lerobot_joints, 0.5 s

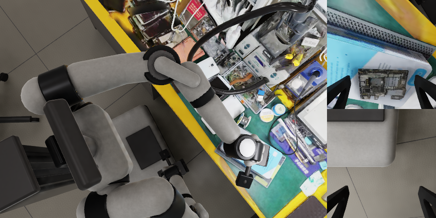R joints -21 36 -95 -76 5 35 -5, 197 -176 -381, 0 1 -100, 100 0 0, 89. L joints -90 -13 -85 -74 11 34 -69, 432 -203 55, 5 5 -100, -74 67 0, 81. Torso joints 442. Base. Camera 182 -108 958, 9 17 -98, 88 -47 0
{"right_j1.pos": -21.3, "right_j2.pos": 35.9, "right_j3.pos": -95.2, "right_j4.pos": -75.6, "right_j5.pos": 4.9, "right_j6.pos": 34.6, "right_j7.pos": -4.5, "right_grip.pos": 99, "left_j1.pos": -90.2, "left_j2.pos": -12.6, "left_j3.pos": -84.9, "left_j4.pos": -73.7, "left_j5.pos": 11.3, "left_j6.pos": 34.0, "left_j7.pos": -69.2, "left_grip.pos": 91, "t1.pos": 441.8, "forward.pos": 0.0, "left.pos": 0.0, "turn_left.pos": 0.0}

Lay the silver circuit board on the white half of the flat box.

{"right_j1.pos": -21.3, "right_j2.pos": 35.9, "right_j3.pos": -95.2, "right_j4.pos": -75.6, "right_j5.pos": 4.9, "right_j6.pos": 34.6, "right_j7.pos": -4.5, "right_grip.pos": 99, "left_j1.pos": -101.6, "left_j2.pos": -4.2, "left_j3.pos": -78.0, "left_j4.pos": -85.1, "left_j5.pos": 16.6, "left_j6.pos": 36.0, "left_j7.pos": -74.6, "left_grip.pos": 92, "t1.pos": 441.8, "forward.pos": 0.0, "left.pos": 0.0, "turn_left.pos": 0.0}
